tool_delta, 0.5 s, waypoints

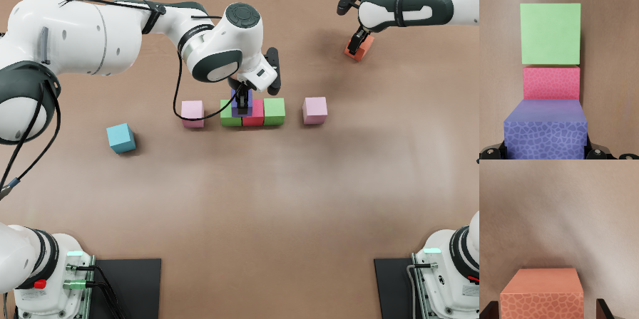R 379 997 771, 0 100 0, 60 0 80, 89. L -4 934 525, -1 100 0, 3 0 -100, 59. Camera 1029, -1 94 35, 100 1 0

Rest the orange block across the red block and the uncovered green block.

R498498499500499500430 L500500499500500501530
